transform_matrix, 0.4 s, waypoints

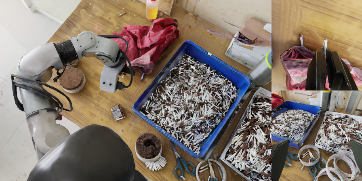R 176 -261 218, 85 45 -26, 46 -89 -1, 82. L 289 219 62, 18 -7 -98, -45 88 -14, 4. Camera 102 -44 756, 23 26 -94, 71 -70 -2
right matrix: 0.235 0.465 0.854 0.176 0.117 -0.885 0.450 -0.261 0.965 -0.006 -0.262 0.218; gripper: 0.082
left matrix: -0.875 -0.448 0.184 0.289 -0.466 0.882 -0.066 0.219 -0.133 -0.143 -0.981 0.062; gripper: 0.004

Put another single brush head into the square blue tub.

right matrix: 0.234 0.465 0.854 0.176 0.118 -0.885 0.450 -0.261 0.965 -0.005 -0.262 0.218
left matrix: -0.891 -0.419 0.172 0.285 -0.426 0.905 -0.002 0.137 -0.155 -0.075 -0.985 0.110; gripper: 0.000
